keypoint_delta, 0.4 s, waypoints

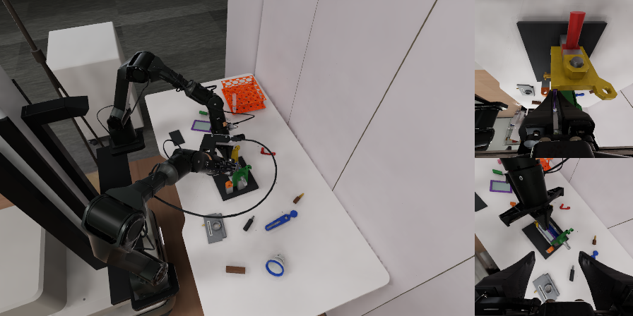R -50 759 571, 35 80 49, 93 -23 -30, 79. L -36 848 669, 20 86 -47, 92 0 39, 4. Camera 959, 0 78 63, 100 0 0

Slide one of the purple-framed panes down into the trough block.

R500500500496501501504499499 L500505500496499497505499501
